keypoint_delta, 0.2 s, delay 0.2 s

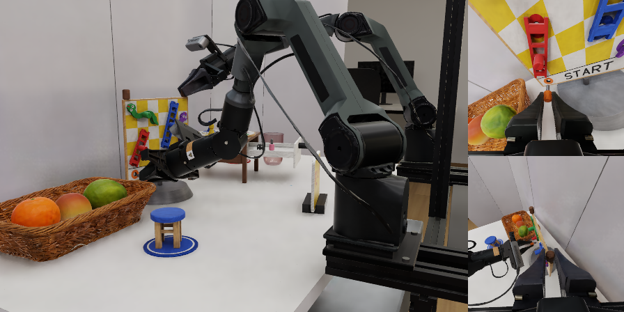R -121 29 1074, -75 48 -45, -51 -1 86, 16. L -191 212 927, -82 41 39, 55 42 72, 14. Camera 282, 0 18 98, 100 0 0

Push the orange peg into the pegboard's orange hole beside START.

R500500500492500514508500487 L494500503495495493509507513
